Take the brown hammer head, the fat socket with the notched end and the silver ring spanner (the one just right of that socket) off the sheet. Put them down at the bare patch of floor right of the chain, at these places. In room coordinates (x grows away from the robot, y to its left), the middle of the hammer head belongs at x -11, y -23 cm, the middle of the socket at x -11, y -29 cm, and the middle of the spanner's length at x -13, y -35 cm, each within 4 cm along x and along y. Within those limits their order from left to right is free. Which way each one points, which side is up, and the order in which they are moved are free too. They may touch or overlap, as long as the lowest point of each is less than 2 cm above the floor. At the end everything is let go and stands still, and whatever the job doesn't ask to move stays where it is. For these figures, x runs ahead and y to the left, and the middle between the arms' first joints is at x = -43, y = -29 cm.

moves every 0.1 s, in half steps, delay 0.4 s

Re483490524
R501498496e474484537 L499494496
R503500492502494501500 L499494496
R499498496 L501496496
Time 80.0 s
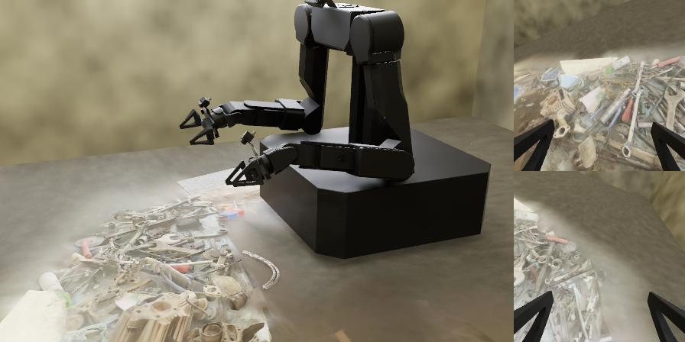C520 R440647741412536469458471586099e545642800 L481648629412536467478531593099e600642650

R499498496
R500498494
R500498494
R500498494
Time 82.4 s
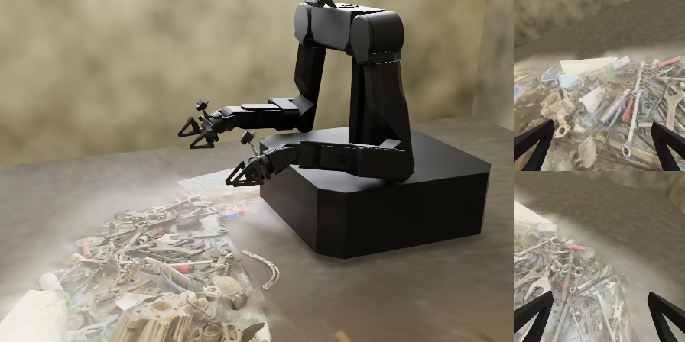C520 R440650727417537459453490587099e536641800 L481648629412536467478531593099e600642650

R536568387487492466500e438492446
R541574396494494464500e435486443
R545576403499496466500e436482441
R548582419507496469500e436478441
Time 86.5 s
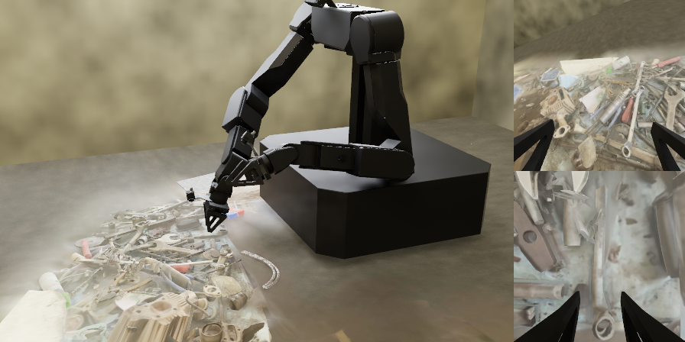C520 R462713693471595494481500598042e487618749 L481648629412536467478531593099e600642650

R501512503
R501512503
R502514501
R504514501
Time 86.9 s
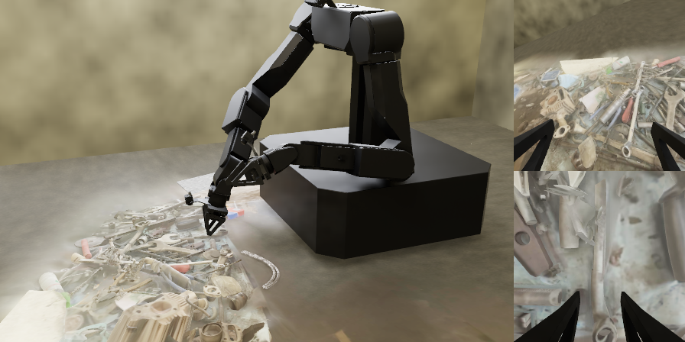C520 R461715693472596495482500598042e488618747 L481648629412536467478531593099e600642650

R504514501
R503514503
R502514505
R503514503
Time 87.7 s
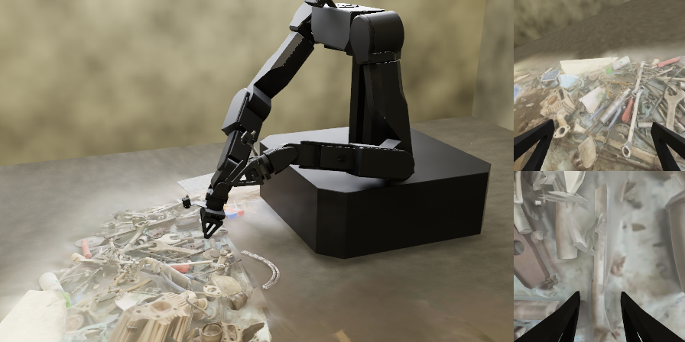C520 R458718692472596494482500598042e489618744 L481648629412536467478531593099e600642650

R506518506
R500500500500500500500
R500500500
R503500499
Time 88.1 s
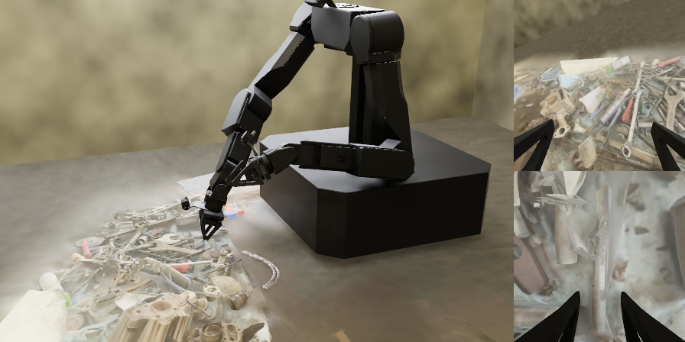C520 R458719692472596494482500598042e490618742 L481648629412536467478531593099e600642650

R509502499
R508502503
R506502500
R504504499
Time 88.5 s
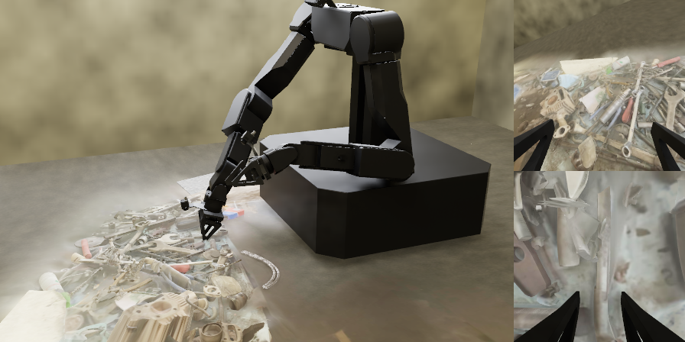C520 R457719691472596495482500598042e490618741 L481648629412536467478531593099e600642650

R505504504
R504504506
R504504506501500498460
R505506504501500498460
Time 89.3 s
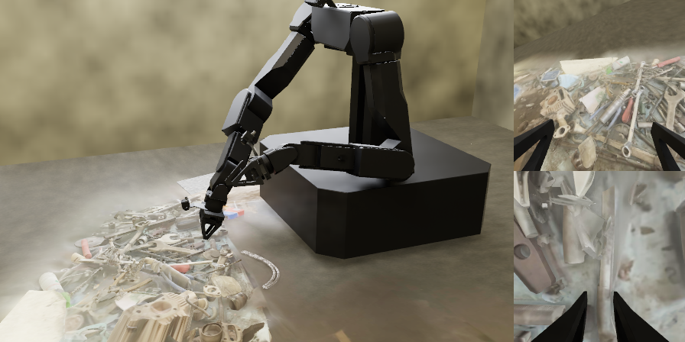C520 R458719690472596494482501598016e490618741 L481648629412536467478531593099e600642650

R514504507
R522502510
R528500510
R536502513
R552498514500498494490
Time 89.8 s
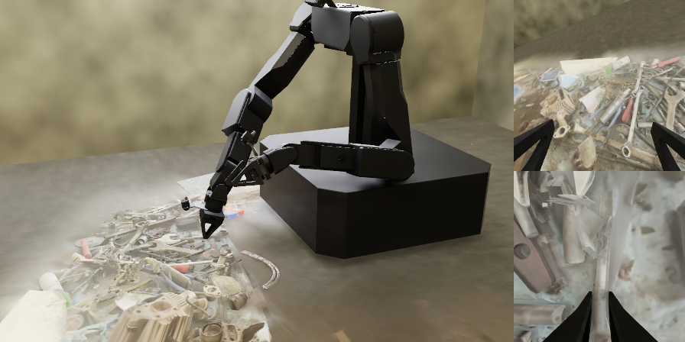C520 R458718690472596495482500598016e490618742 L481648629412536467478531593099e600642650

R565492515501496492490
R578470519498490489490
R589454525499486485490
R578460538499486478490
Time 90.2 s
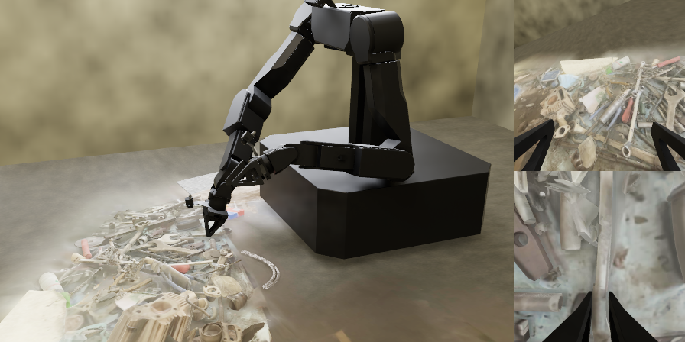C520 R462717692471596496482499598016e489619746 L481648629412536467478531593099e600642650

R566474541500486477490
R546480544502488482490
R540488548504490482490
R541494546504492482490
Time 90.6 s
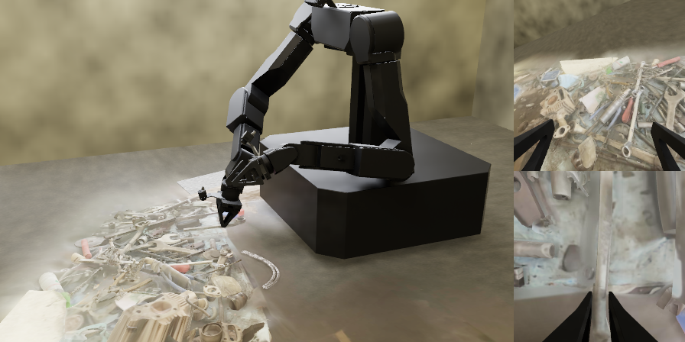C520 R475711699479598497477498597016e487620757 L481648629412536467478531593099e600642650

R544500543503492484490
R527500526501496492490
R525512513500498494490
R529522508501498492490
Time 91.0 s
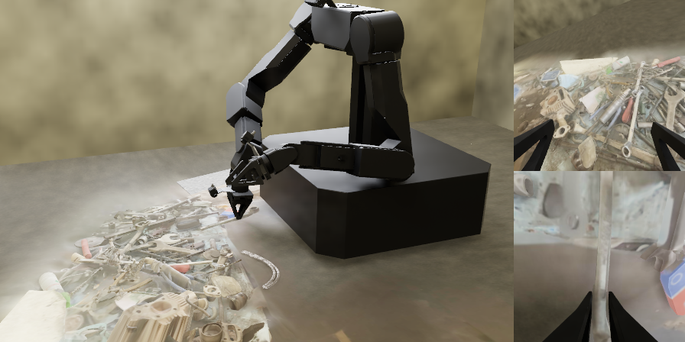C520 R486709708495600499470499595016e484618766 L481648629412536467478531593099e600642650

R531528513503498492490
R526526518504500495490
R524528517
R526530518
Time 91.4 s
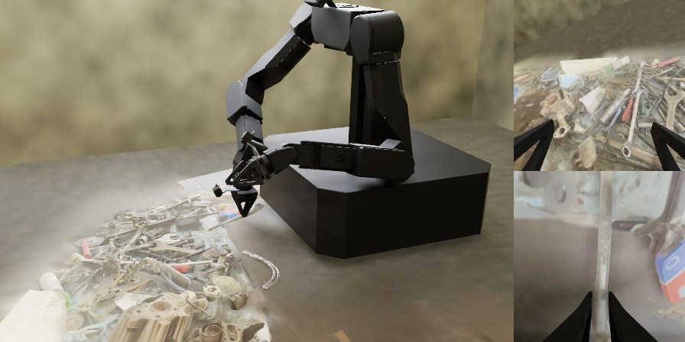C520 R490709712500600500467500594016e483617769 L481648629412536467478531593099e600642650

R526532518504500495490
R526526518504500495490
R524526517506500496490
R526528516
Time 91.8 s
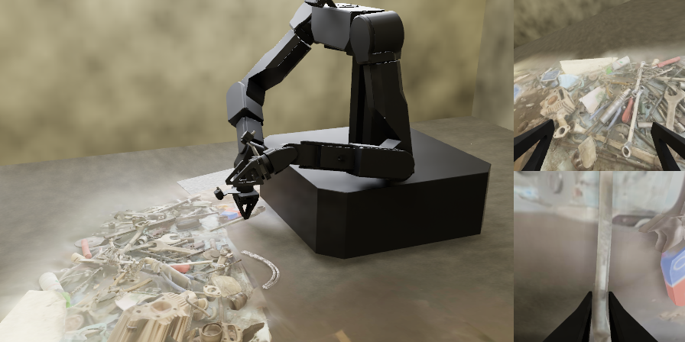C520 R491712712501600499467501594016e484618769 L481648629412536467478531593099e600642650

R526530516
R524526517
R524520515
R522516514
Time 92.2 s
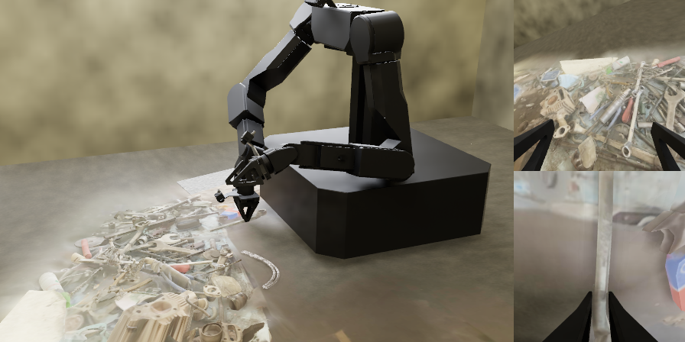C520 R491714713501600500467501594017e485619768 L481648629412536467478531593099e600642650

R523514512
R522514514
R522514514
R523514512
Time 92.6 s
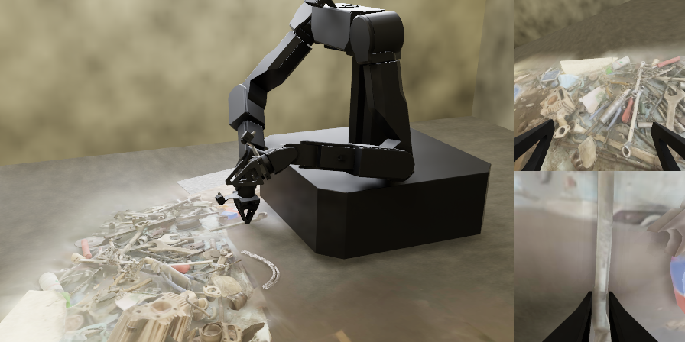C520 R492716713501600500467500594017e486620768 L481648629412536467478531593099e600642650

R522514514
R522514514
R523514512
R523514512
R522514514
R523514512
R523514512
R521514512
R523514512
R521512512
R521512512
R521512512
R521512512
R521512512
R518510510
R509506505
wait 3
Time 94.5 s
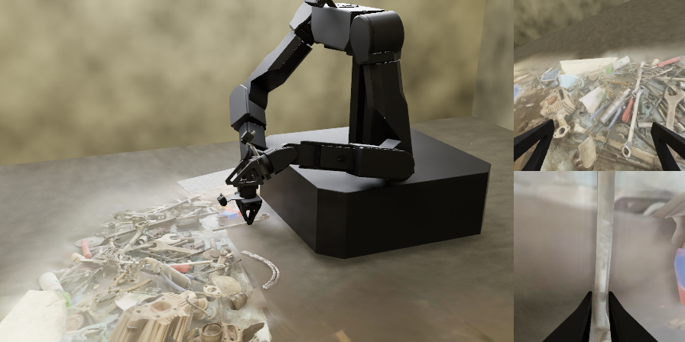C520 R494717714503600501466500594017e486621768 L481648629412535467478531593099e600642650

R497498501499500502518
R497498501499500502518
R496488499500500500515
R493478495
R485458484
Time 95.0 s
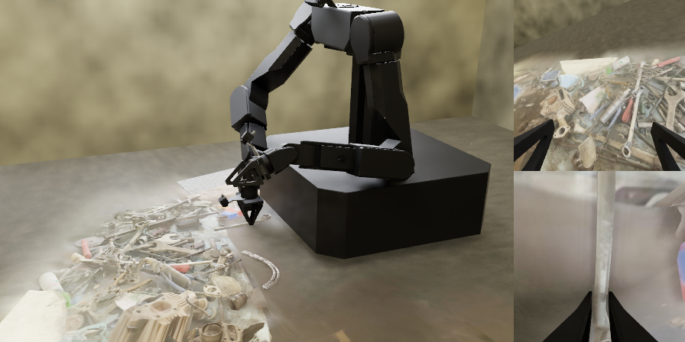C520 R495718715503600502467499594018e487621768 L481648629412535467478531593099e600642650

R478442477
R446440466488502509500
R428446457484506515500
R433456461485508514500
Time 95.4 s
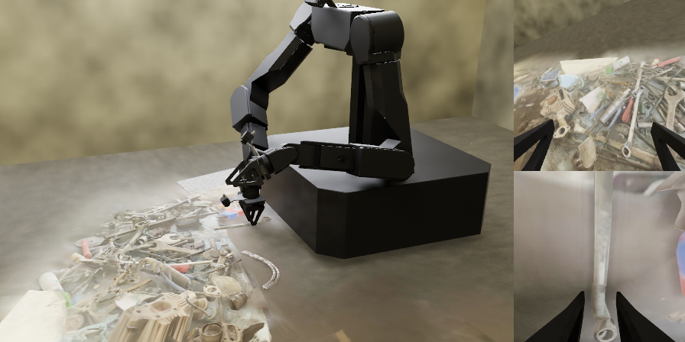C520 R497717715504600504467498594032e487621768 L481648629412535467478531593099e600642650

R431466454481510517507
R421474453477512522507
R433482461483512517500
R434490466483512517500
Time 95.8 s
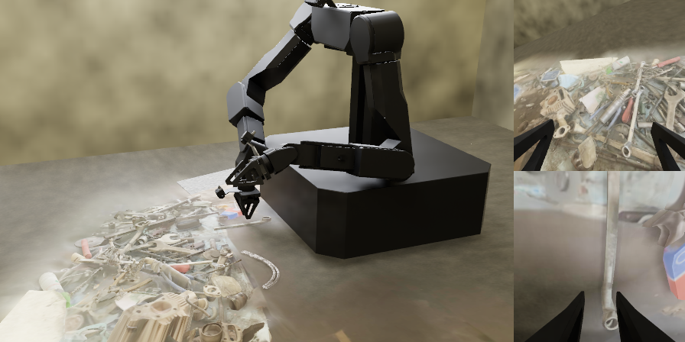C520 R491709710500600499468501595032e484618769 L481648629412535467478531593099e600642650

R429494460479512522500
R449494469484512515500
R453494464485512514500
R441494456481512517500
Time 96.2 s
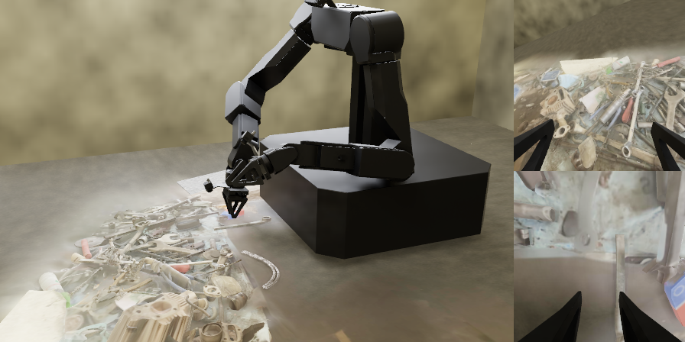C520 R479706703487598486473510596039e484618769 L481648629412535467478531593099e600642650

R440494460484510515500
R446494468489510513500
R453496477492508510500
R460494475493506508500
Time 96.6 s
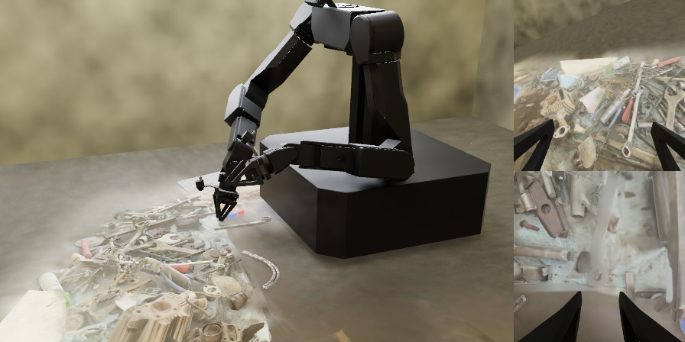C520 R467706695473593475479520596039e486620769 L481648629412535467478531593099e600642650

R464492481493504508500
R466490482494504506500
R471488486496504505500
R472486484496504505500
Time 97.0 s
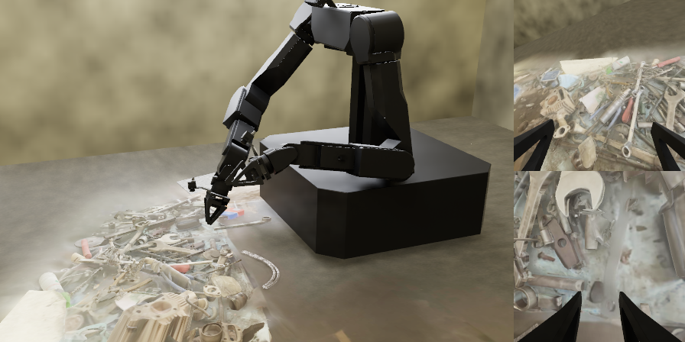C520 R461707691466590471481524595039e487621765 L481648629412535467478531593099e600642650

R473484480496502505500
R471486481
R467484480
R466480482496502505500
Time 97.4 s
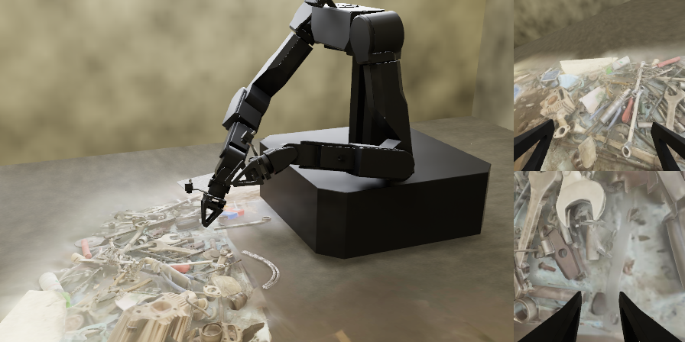C520 R458708689464588470482525595039e487621763 L481648629412535467478531593099e600642650

R469478485496502505500
R476480489
R479480488
R479478486
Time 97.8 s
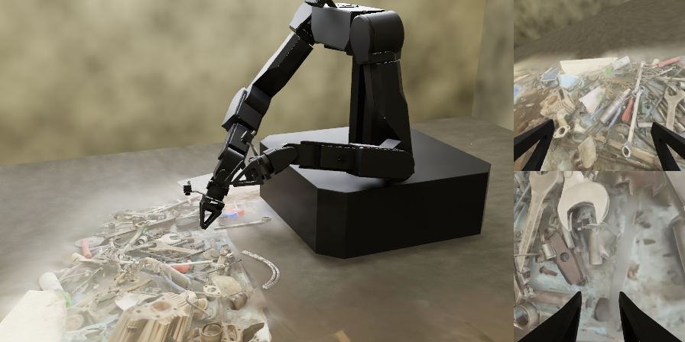C520 R456708687464588470483526595039e488621761 L481648629412535467478531593099e600642650

R479478488
R479478486
R479478486
R479478486
R479478486
R479478486
R483482488
R492490493
R499496496
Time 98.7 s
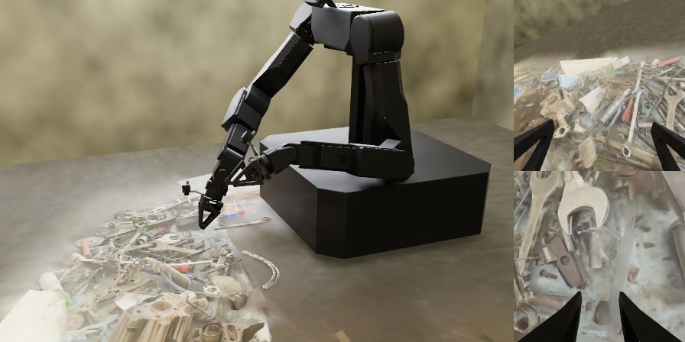C520 R455708687463588470483526595039e487621760 L481648629412535467478531593099e600642650

hold
hold
hold
hold
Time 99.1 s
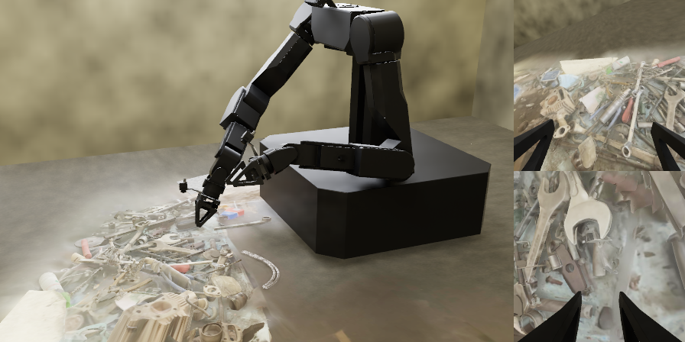C520 R453706686462587469483526595039e487620760 L481648629412535467478531593099e600642650

R498504495
R496510494
R492514497500498500500
R488516504
R486518510
R488518504
R491516501
R490516503
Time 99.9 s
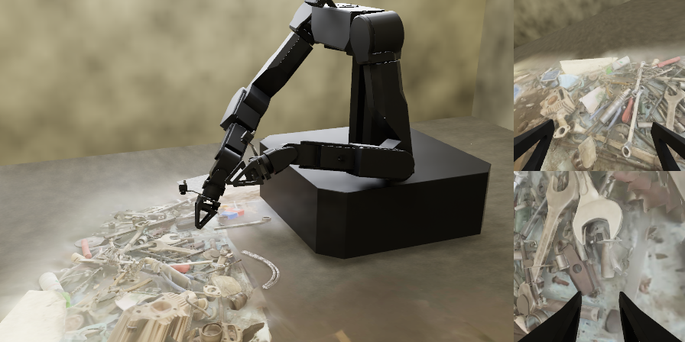C520 R453707684463586466482529594039e487620758 L481648629412535467478531593099e600642650

R490516505
R489518507
R492518506504498499500
R490518505
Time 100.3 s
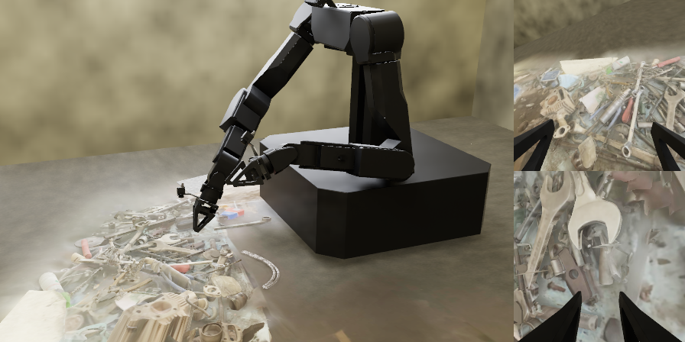C520 R451710683463586466482529594039e488620755 L481648629412535467478531593099e600642650

R487518506
R488516509
R492514510
R492514510
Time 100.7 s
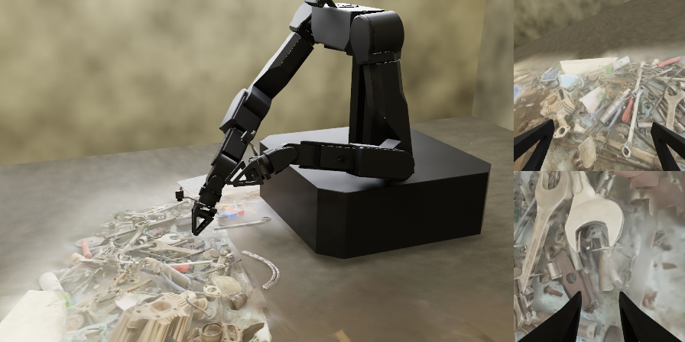C520 R450712682463587466481529594039e488620752 L481648629412535467478531593099e600642650

R491512507
R494512506
R492510506
R494512506
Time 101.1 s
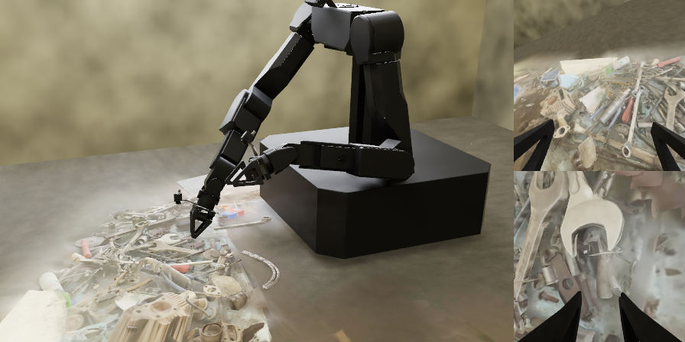C520 R449715682463587467481528594039e489620748 L481648629412535467478531593099e600642650

R492512506
R492512506
R491510507
R492510512
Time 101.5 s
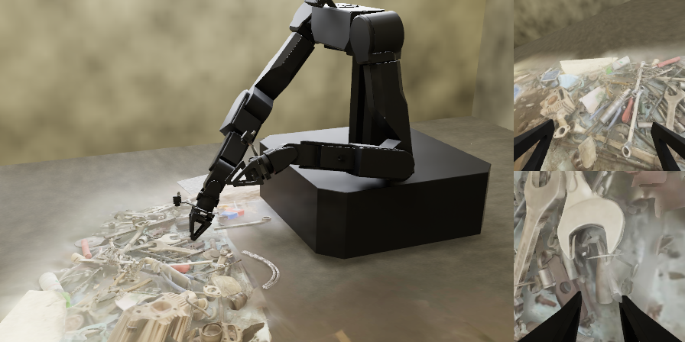C520 R449716681463587467481528594039e490620746 L481648629412535467478531593099e600642650

R492510510
R500500500500500500500
R500500500
hold
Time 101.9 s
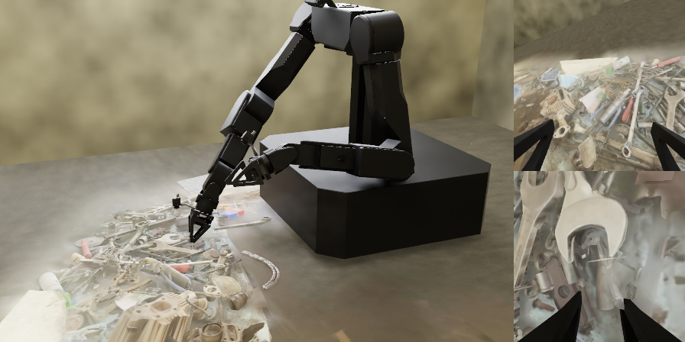C520 R448717681463587466481529594039e491619743 L481648629412535467478531593099e600642650

R498504506
R498502506
R498502506
R498502506
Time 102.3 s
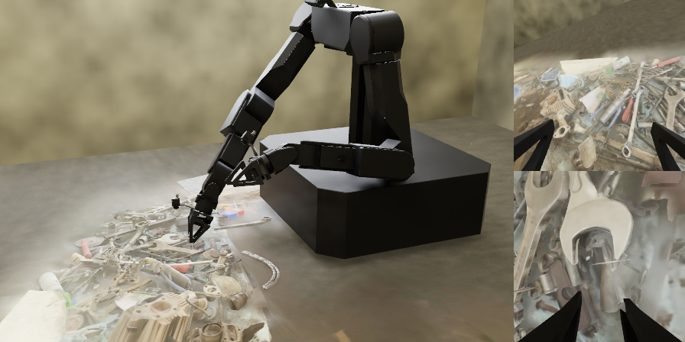C520 R448717680464587466481529594039e491619742 L481648629412535467478531593099e600642650

R495504515500500500495
R490508522500500500495
R494506517500500500491
R493508521502502501491
R493508521503502499491
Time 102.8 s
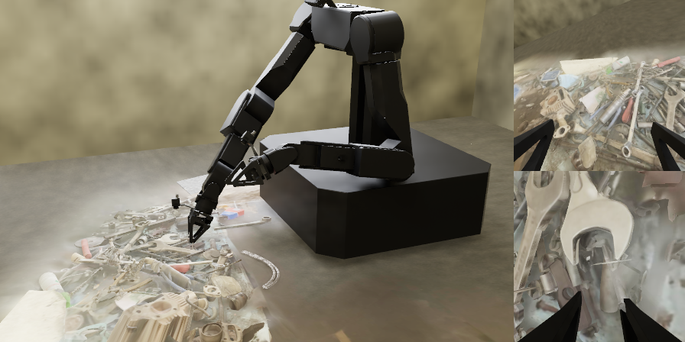C520 R448717680464587466481529594038e491619742 L481648629412535467478531593099e600642650

R495508520504502499491
R493506519504502501491
R496506518502502501491
R494506517502502501495
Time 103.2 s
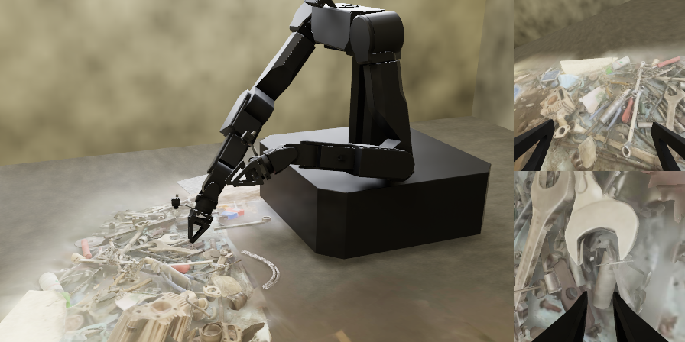C520 R448717679464586464480531593023e491619742 L481648629412535467478531593099e600642650

R496508518503502499495
R506504519503502499495
R514500520502502501505
R521496518
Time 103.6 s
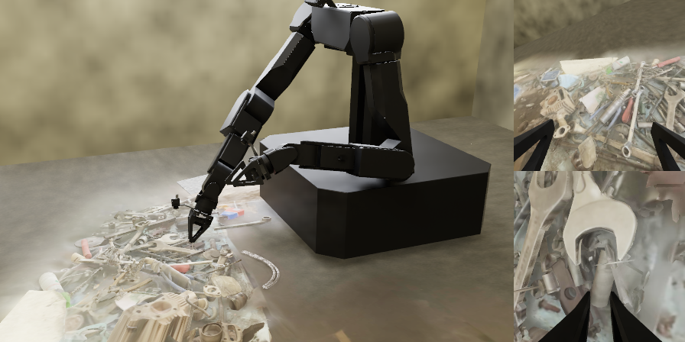C520 R448717679464586464480530593020e491619742 L481648629412535467478531593099e600642650

R532496511
R544482507
R555470507
R566464513501492492500
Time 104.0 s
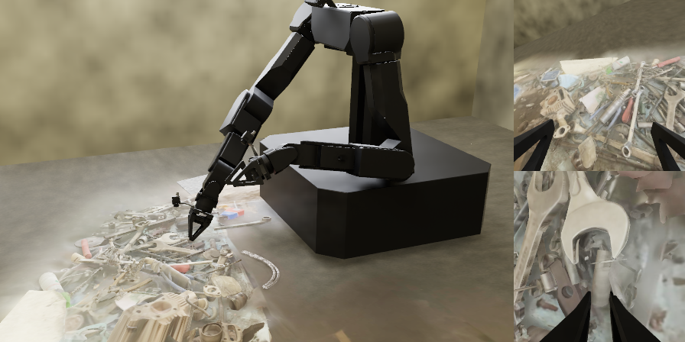C520 R448716681463586466481528594019e490620746 L481648629412535467478531593099e600642650

R574468518509490486500
R567470513508490488500
R572480513512488485500
R576488525517486481500
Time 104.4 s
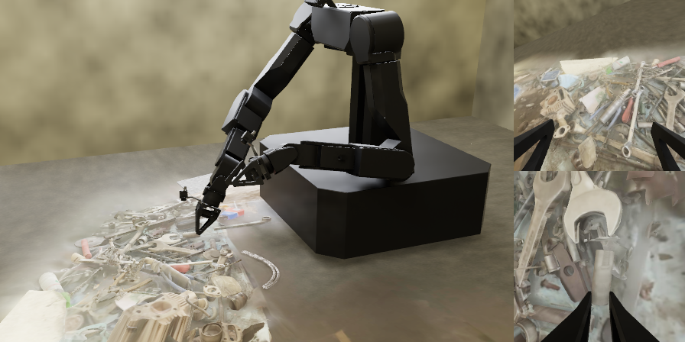C520 R454711684462587468481526595018e489621755 L481648629412535467478531593099e600642650

R554492521515488486500
R543490522515490488500
R553492530521490484500
R548496521515490488500
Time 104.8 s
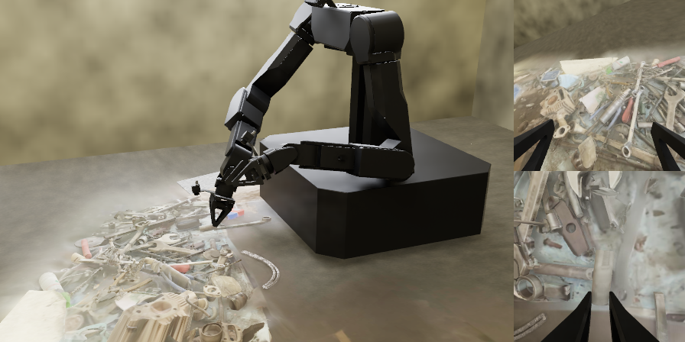C520 R469707688474594476478519596018e487621761 L481648629412535467478531593099e600642650

R550502522514490490500
R556504526517490487500
R558506523515490486500
R543514515510494491500
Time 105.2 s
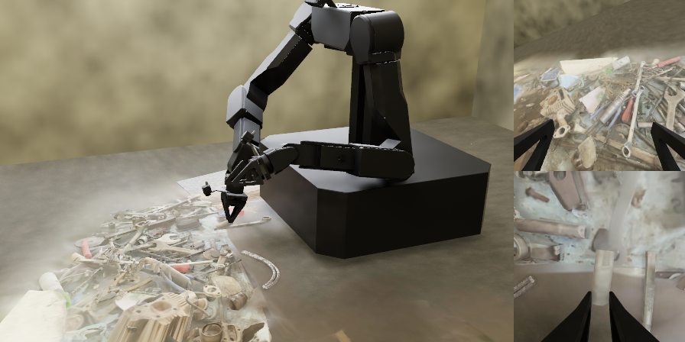C520 R481705693486598487472509596018e485619760 L481648629412535467478531593099e600642650

R533520508504496495500
R530524511504496495500
R527524514506498496500
R522528516
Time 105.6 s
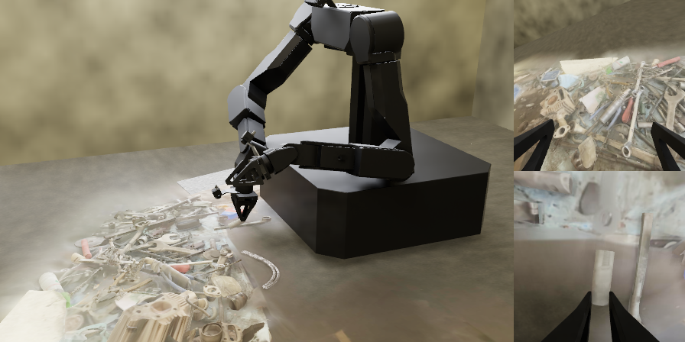C520 R489707698494600497469501595018e485619759 L481648629412535467478531593099e600642650

R519526511
R517526512
R515520512
R513520511
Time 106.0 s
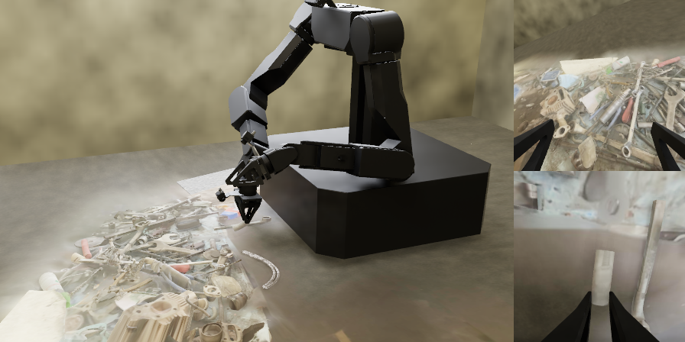C520 R492709698495600498467500594018e486619757 L481648629412535467478531593099e600642650

R514522509
R513526511
R513524511
R511520512
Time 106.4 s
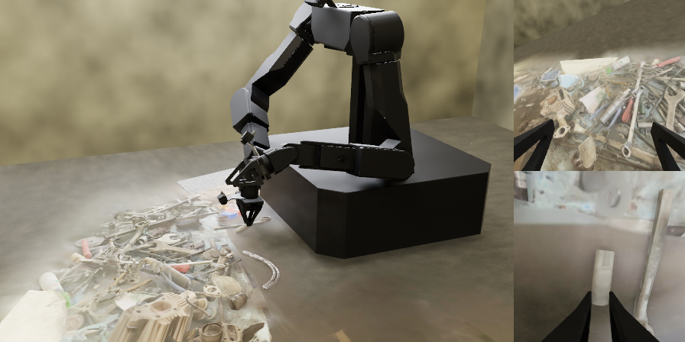C520 R493711698496600499467500594018e488621757 L481648629412535467478531593099e600642650

R508516513
R508514513
R508514513
R508514513
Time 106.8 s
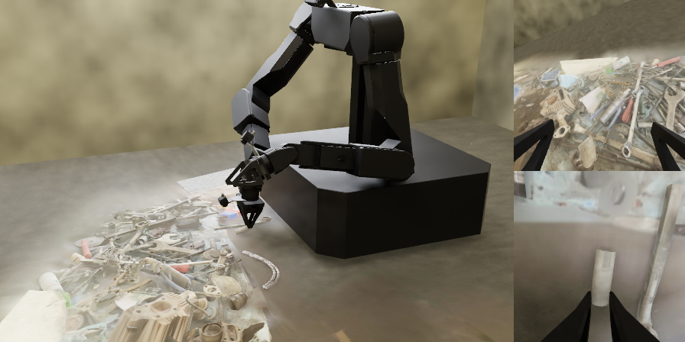C520 R494713698496600498467500594018e489621756 L481648629412535467478531593099e600642650

R509514512
R508514513
R507512511
R507510511
R507510511
R507510511
R507508511503500499520
